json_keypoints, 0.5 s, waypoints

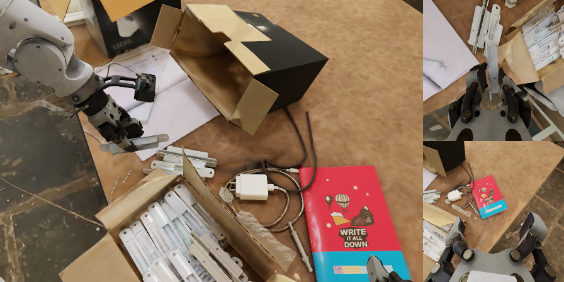R 458 -338 260, 79 22 -57, 29 -96 2, 121. L 422 202 118, 17 -46 -87, -68 -70 23, 21. Camera 196 -203 714, 46 37 -81, 63 -78 0
{"right": {"points": [362.8, -365.2, 328.2, 437.3, -271.1, 257.9, 477.8, -405.7, 261.3]}, "left": {"points": [401.8, 256.4, 222.5, 408.4, 187.6, 122.3, 436.4, 216.1, 113.0]}}

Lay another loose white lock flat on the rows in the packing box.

{"left": {"points": [318.6, 174.3, 232.5, 355.1, 123.1, 129.8, 358.8, 141.8, 123.7]}}
